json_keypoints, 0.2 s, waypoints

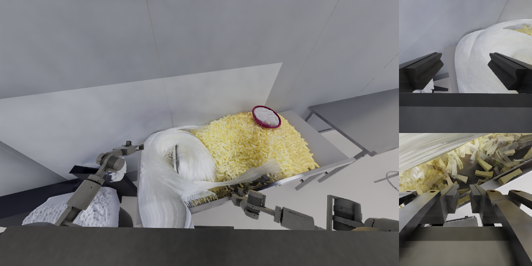R 428 -235 81, 52 -4 -85, -18 -98 -6, 19. L 697 467 258, 74 -1 -68, 0 -100 1, 74. Base. Camera 109 3 1048, 67 1 -74, 1 -100 0
{"right": {"points": [365.3, -229.7, 183.2, 431.1, -215.5, 82.0, 424.3, -253.6, 79.7]}, "left": {"points": [608.9, 467.8, 338.6, 697.6, 420.1, 258.1, 697.2, 514.3, 257.0]}, "base": [0.0, 0.0, 0.000]}

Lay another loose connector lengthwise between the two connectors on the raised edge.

{"right": {"points": [365.2, -242.2, 181.9, 429.3, -216.0, 81.4, 427.7, -260.4, 78.6]}, "left": {"points": [609.1, 467.6, 338.7, 697.7, 419.9, 258.0, 697.2, 514.1, 256.9]}}
